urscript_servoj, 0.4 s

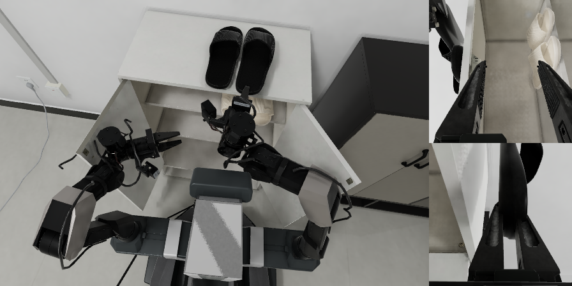R joints 63 108 -101 -17 -75 -101, 332 -48 45, 98 -19 0, 0 3 100, 10. L joints -11 71 -32 -40 -58 91, 235 143 -84, 37 -93 -2, 0 1 -100, 47. Camera -113 10 576, 46 3 -89, 9 -100 2
servoj([1.1065, 1.8911, -1.7563, -0.3052, -1.3030, -1.7637]) # right
rq_move(231) # right
servoj([-0.1938, 1.2430, -0.5669, -0.6934, -1.0059, 1.5933]) # left
rq_move(142) # left

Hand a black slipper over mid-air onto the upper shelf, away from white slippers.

servoj([1.1053, 1.6221, -1.5760, -0.1877, -1.0260, -1.7128]) # right
rq_move(255) # right
servoj([-0.1428, 1.1494, -0.4687, -0.7481, -1.0044, 1.5439]) # left
rq_move(140) # left
